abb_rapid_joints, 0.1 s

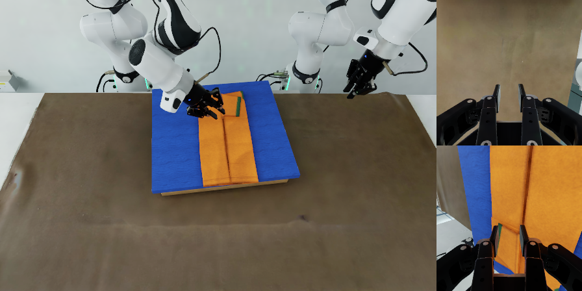R joints 8 -7 25 -134 56 135 -10, 398 -10 162, -6 64 -77, 8 -76 -64, 32. L joints -23 -40 23 -144 5 108 81, 358 431 218, 0 -16 -99, -99 -10 1, 29. Camera 1036 -40 884, -57 3 -82, 2 100 2
T_ROB_R: MoveAbsJ [8.0,-6.9,25.4,-133.9,56.2,134.5,-9.5], vmax, fine, tool0;
T_ROB_R: g_MoveTo 31.6;
T_ROB_L: MoveAbsJ [-23.4,-39.9,22.9,-144.0,5.4,107.6,80.9], vmax, fine, tool0;
T_ROB_L: g_MoveTo 28.5;

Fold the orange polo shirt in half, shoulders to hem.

T_ROB_R: MoveAbsJ [5.9,-15.8,23.5,-138.9,50.6,129.5,-5.0], vmax, fine, tool0;
T_ROB_R: g_MoveTo 32.0;
T_ROB_L: MoveAbsJ [-25.1,-43.9,20.4,-148.5,1.3,109.4,77.6], vmax, fine, tool0;
T_ROB_L: g_MoveTo 28.2;
